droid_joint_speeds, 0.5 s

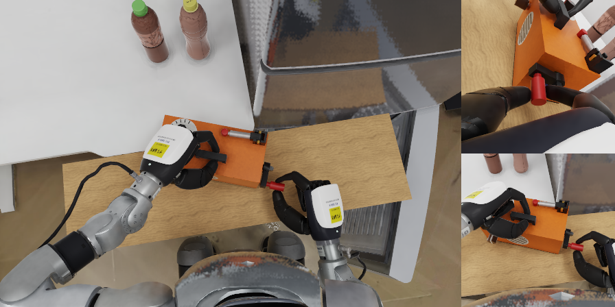R joints 43 -32 18 -5 -41 -26 -45, 209 -90 85, 50 76 -40, 81 -26 52, 16, tips -19 105 185, -18 135 193, -18 100 111, -38 101 108, -57 106 101. L joints -19 81 -60 -30 -9 4 22, 274 47 132, -1 -78 -63, 97 -16 19, 16, tips 10 106 186, 12 138 193, 12 102 112, 31 108 109, 50 113 101. Camera 117 22 891, 21 -1 -98, -5 -100 0

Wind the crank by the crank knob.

[-0.06, -0.04, -0.08, -0.20, 0.16, 0.14, 0.23, 1.00, 0.000, 0.000, 0.000, 0.000, 0.000, 0.000, 0.000, 0.000, 0.000, 0.000, 0.000, 0.000, 0.000, 0.000, 0.000, 0.00, 0.01, 0.00, -0.01, 0.00, 0.00, 0.00, 1.00, 0.000, 0.000, 0.000, 0.000, 0.000, 0.000, 0.000, 0.000, 0.000, 0.000, 0.000, 0.000, 0.000, 0.000, 0.000]
